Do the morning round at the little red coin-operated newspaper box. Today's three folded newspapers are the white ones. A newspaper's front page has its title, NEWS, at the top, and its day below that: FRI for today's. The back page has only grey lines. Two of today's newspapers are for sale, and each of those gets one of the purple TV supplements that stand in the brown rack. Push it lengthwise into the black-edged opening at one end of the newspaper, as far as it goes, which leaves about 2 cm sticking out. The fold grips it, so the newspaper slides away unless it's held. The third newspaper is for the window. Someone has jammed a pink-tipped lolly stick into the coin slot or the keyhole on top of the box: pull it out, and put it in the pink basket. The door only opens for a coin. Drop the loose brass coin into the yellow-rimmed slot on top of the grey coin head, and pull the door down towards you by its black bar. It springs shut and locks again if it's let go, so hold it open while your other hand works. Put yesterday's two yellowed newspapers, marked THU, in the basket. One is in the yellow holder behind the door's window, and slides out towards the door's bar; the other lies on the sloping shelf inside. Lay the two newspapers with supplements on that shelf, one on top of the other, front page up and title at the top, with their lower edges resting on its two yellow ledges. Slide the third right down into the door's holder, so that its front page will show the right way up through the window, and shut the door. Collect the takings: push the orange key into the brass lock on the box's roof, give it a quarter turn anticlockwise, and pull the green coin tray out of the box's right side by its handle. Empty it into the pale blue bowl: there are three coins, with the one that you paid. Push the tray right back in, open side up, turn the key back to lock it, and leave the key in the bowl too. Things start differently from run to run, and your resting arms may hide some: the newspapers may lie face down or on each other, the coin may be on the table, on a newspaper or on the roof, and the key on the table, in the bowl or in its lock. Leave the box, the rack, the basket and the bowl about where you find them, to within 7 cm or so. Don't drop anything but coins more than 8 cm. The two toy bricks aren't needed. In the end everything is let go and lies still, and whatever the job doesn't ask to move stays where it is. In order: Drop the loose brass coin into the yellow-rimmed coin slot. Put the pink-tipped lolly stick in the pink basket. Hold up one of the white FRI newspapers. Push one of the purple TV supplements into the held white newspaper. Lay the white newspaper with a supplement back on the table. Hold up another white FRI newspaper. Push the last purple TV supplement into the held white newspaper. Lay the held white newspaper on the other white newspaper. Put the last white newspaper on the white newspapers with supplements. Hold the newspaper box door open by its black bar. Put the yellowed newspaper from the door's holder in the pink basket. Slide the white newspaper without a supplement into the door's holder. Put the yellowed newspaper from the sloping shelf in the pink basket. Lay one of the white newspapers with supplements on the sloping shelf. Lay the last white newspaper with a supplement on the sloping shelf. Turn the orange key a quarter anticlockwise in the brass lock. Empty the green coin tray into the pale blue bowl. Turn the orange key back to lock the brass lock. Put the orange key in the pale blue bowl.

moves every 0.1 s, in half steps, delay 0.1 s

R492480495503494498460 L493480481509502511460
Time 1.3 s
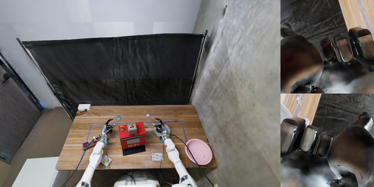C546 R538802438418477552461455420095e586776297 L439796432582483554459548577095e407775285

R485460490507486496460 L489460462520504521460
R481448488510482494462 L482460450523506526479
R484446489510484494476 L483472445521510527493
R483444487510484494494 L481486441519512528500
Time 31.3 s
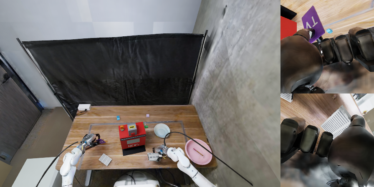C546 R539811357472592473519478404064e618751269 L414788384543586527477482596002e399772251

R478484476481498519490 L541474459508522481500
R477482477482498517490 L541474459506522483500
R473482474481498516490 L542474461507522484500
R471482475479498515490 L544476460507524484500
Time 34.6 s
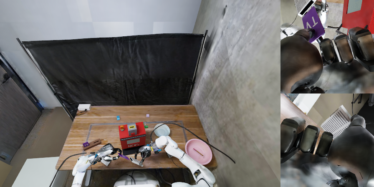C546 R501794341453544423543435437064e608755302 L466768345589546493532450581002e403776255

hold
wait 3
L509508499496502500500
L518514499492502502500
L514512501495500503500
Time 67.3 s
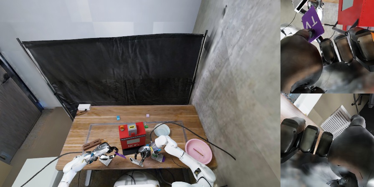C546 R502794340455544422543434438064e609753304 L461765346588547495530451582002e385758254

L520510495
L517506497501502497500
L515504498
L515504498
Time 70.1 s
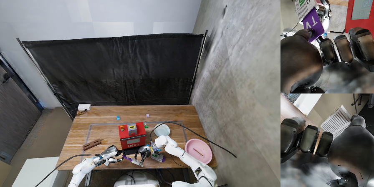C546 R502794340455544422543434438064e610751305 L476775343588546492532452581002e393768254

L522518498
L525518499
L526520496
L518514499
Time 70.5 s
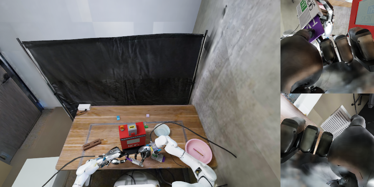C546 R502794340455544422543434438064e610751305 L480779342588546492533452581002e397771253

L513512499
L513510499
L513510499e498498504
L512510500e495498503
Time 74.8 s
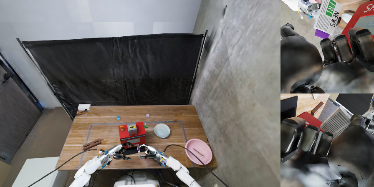C546 R504784353402496480521479404064e611761259 L485761346591539485513507599085e383752242

R489468469511528522490
R493474465509526518490
R495482468504518514490
R498488473502512511490
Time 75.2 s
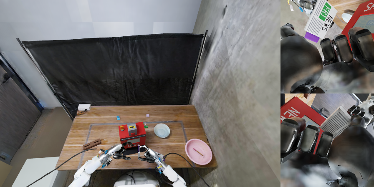C546 R502778349401485498504489401064e605764246 L485760346591539485513507599085e383751242

R500490477502512508490
R499492479501510506490
R499492479501508506490
R500490481501508506490
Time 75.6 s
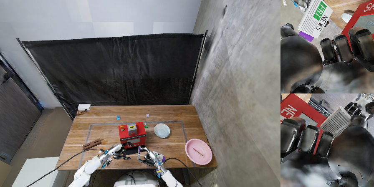C546 R502776346402481506496492400064e601764239 L484760346591539485513507599085e383751242

R499492482501508506490
R499492482502508508490
R499494487501504506490
R499500494
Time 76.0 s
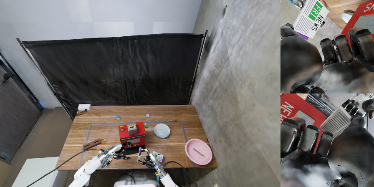C546 R503774343403476511491493401064e599764235 L484760346591539485513507599085e383751242

hold
hold
R498498497
R498498497
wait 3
L522514498499500487500
L540526497497500476500
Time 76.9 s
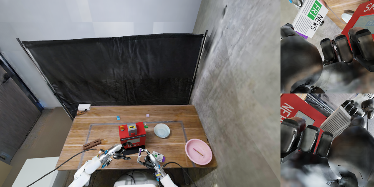C546 R502774342403476511491493401064e598764235 L485761346591538486513506599085e383752242

L532522495496500481500
L530514496497502488500
L531510498499502487500
L531512498499500487500
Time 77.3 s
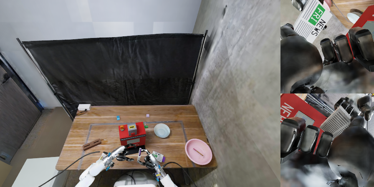C546 R502774342403476511491493401064e598764235 L491765345595527485514507599085e386757243

L522508498499500491500
L520504498
L518500499
L518500499
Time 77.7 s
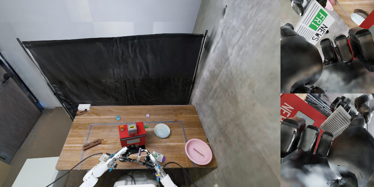C546 R502774342403476511491493401064e598764235 L496767345596523484515507599085e389761244

L518498499
L515498498
L515498498
L512498500
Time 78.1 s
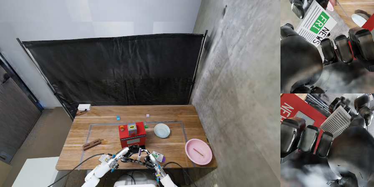C546 R502774342403476511491493401064e598764235 L499768344596523484515507599085e390762244

L507496500
L503496501
L501496502
L501496502
L501496502
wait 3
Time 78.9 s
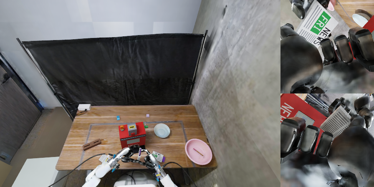C546 R502774342403476511491493401064e598764235 L500768344596522484515506599085e391763245

hold
L500500500500500500460
L500500500500500500460
L500500500500500500460
L500500500500500500460
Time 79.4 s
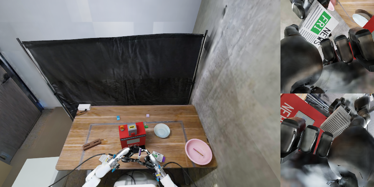C546 R502774342404476511491493401064e598764235 L500767344596522484515506599066e391763245

L500500500500500500460
hold
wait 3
R500500500500500500527
R500500500500500500527
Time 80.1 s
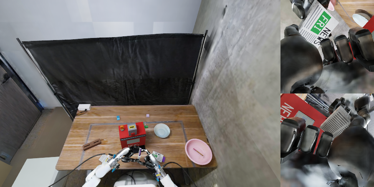C546 R502774342404476511491493401065e598764235 L500767344596522484515506599066e391763245

R500500500500500500520
hold
hold
hold
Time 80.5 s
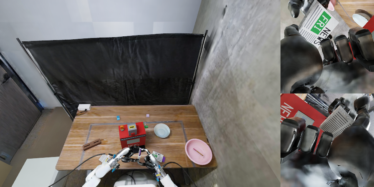C546 R502774342404476510491493401085e599763235 L500767344596522484515506599066e391763245

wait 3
R528508497
R555514495
R569520506500498488500
R568520513502494480500
R564514525507490473500
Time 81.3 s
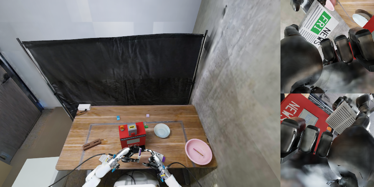C546 R514777342402481508493493400085e605758237 L500767344596522484515506599066e391763245

R557514533507486465500
R555514537507486461500 L519512505505502516490
R557516536507486461500 L539524511509504530490
R561518531505486462500 L549522512512506535490
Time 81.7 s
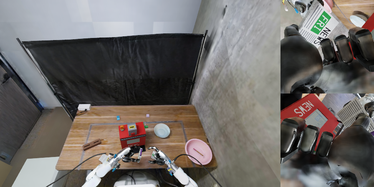C546 R523780347400502499501498400085e614750243 L502770345594530485514506599066e390763247

R563520532505486462500 L553524510513508534490
R565522531505486462500 L552526509513508534490
R567524530503486463500 L552530509512508535490
R569522529502488464500 L553530510512508535490
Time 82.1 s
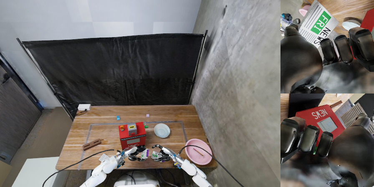C546 R534785352405528488512498401085e621742251 L511778348582555485517502599066e391766260

R569522529502490464500 L555530509512508535490
R569520526503490463500 L555532509511508533490
R568518524503490463500 L555534507511510533490
R568514524502490464500 L554540508509510534490
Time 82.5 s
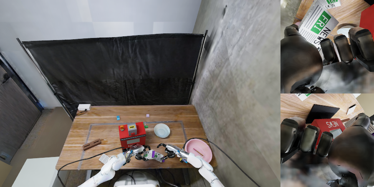C546 R548790356416551481520495402085e624735257 L520786352564576488521498598066e397771276

R570512523502490464500 L551544511509510534490
R571508525502492464500 L549548512510510536490
R571504525502494464500e503492517 L548550513510510536490
R569496526502494464500e502496515 L548552513508510537490
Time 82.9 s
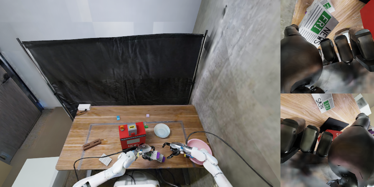C546 R563795360436573474525487404085e626730262 L530796355539592492527497596066e411774294

R569486529503494466500 L545552517508508537490
R568478532504494465500 L543552521508508537490
R567476530503494463500 L541556522508508537490e575474574
R564470529503496466500 L537556527509508539490e575468571
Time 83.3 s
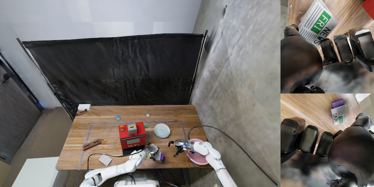C546 R575794363455585472526482405085e626728264 L537805359517598495532499595066e424772306

R561464529504496467500e501498521 L533554532512508539490
R536474521505498481500e499510510 L527556530510508536490
R505482516504500495500 L523558526507506531490
R499496505 L511540519504504519490
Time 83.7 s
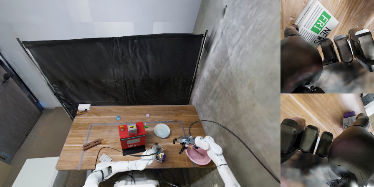C546 R585789367471592472524479405085e626727268 L545817365490599502537502593066e439767317

L502534508502502508490
Re497518499 L499536503e503496505
Re496522498 L499538498e502496503
R498498504 L497530502
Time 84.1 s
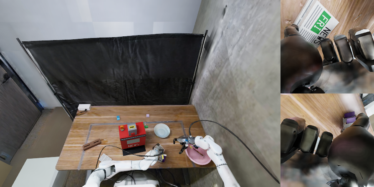C546 R585789367472592472524479405085e626728268 L545823366487599503538502592066e443766318

L497520502
L497518499
L498520497
Re496522498 L498520497
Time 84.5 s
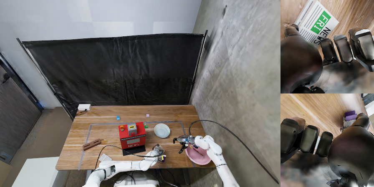C546 R585789368471592473524479405085e626730268 L545826366486599504538501592066e443766318

Re496524498 L498520497
L500520496
L500516496
L500510496e505496504
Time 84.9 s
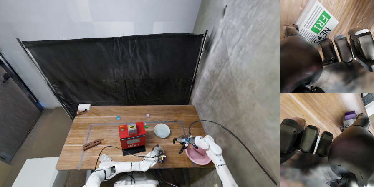C546 R585789368471592472524479405085e626732268 L545829367486599504538501593066e443767317

L500506496e503494505
hold
hold
hold
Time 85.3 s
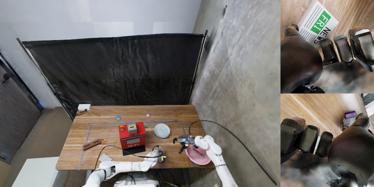C546 R585789368472592472524479405085e626732268 L545830366486599504538502592066e443767318

hold
hold
L498500501499500503525
L500500500499500503525
L500500500500500500518
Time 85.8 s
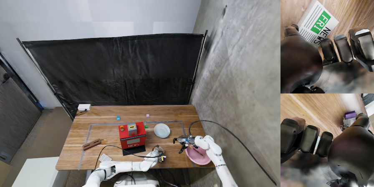C546 R585789368472592472524479405085e626732268 L545830366486599503538502592074e444766318

hold
hold
hold
hold
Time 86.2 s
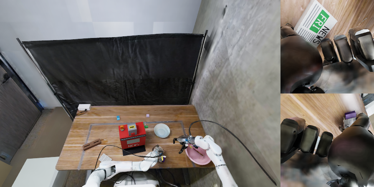C546 R585789368472592472524479405085e626732268 L545830366486599504538502592084e444766318

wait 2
L500470500
L500442500
L500420507
L495418510501500497500
L478428502495502496500
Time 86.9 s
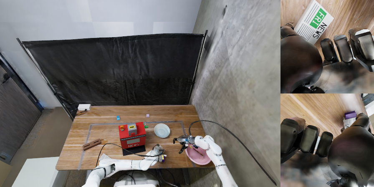C546 R585789368472592472524479405085e626732268 L544819364485599501538504592084e441763322

L463434497491502493500e449464531
L455438494491504493500e439462530
L452434498491504493500
L451440492489504493500
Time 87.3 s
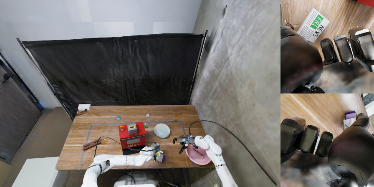C546 R585789368472592472524479405085e626732268 L537809361489599494540510591084e433758326

L449442493490504492500
L445448491490504492500e427458511
L444452489489504493500e426450509
L439456495491504493500
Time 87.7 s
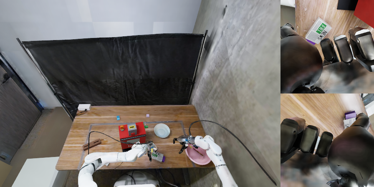C546 R585789368472592472524479405085e626732268 L527800357493598483544518588084e420753326

L438460493491504493500
L434474491490504495500
L433486486490504495500e421466470
L431500490492504495500e422464463
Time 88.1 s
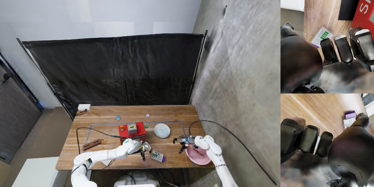C546 R585789368472592472524479405085e626732268 L514795353496596474548525584084e405747322

L429506494497504495500
L431514494498502497500
L432524492497502499500
L436528494500504500500
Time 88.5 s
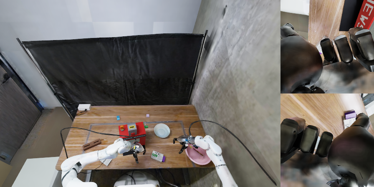C546 R585789368472592472524479405085e626732268 L500798350498595470551527582085e391742313

L433530498
L433530498504502502500
L433530501505502501500
L434528502507502503500
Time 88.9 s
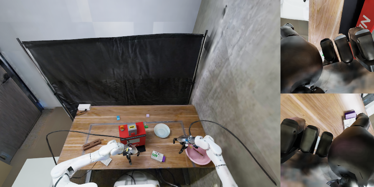C546 R585789368472592472524479405085e626732268 L487803350497596471553526581085e382737303

L430528504507500503500
L431526506508500502500
L428524508509500504500
L428520508510500505500
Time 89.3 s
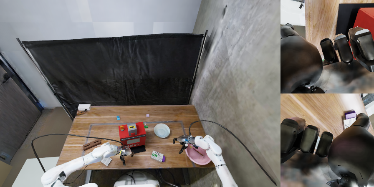C546 R585789368472592472524479405085e626732268 L474809350495597477553522582085e376731294

L426516509512500504500
L426514509512500504500
L426512509510500505500
L426508512512500504500
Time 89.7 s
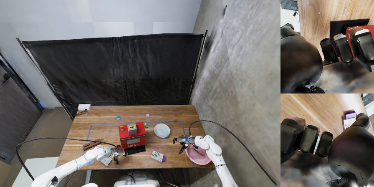C546 R585789368472592472524479405085e626732268 L460812352493599485553517583085e372724285

L425504515512500504500
L419502513515500505500e501506427
L405500513516500507500e502510417
L393494515517500506500e502512410
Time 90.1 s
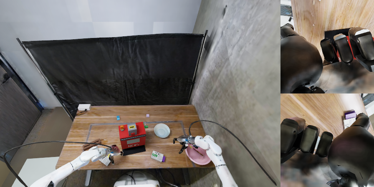C546 R585789368472592472524479405085e626732268 L451813354491599491553513584085e371724277

L384488516520500507500e505540399
L378484517520498507500e508556397
L378484515516494507500e512560404
L391488509513492506500e513550425
